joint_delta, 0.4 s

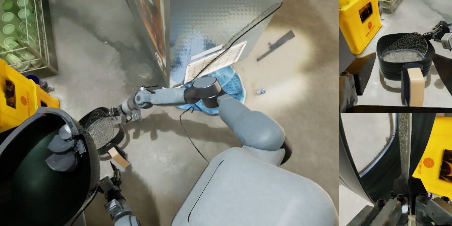R joints -20 66 -45 45 -46 16 4, 662 -61 138, 61 58 -54, 32 44 84, 3. L joints 89 -56 -19 -124 -25 23 -4, 435 135 339, 83 -36 -42, -40 -92 0, 71. Camera 158 28 1333, 17 -25 -95, -82 -57 0

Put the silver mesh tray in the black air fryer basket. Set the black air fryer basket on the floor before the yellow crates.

R498503499497498499501497
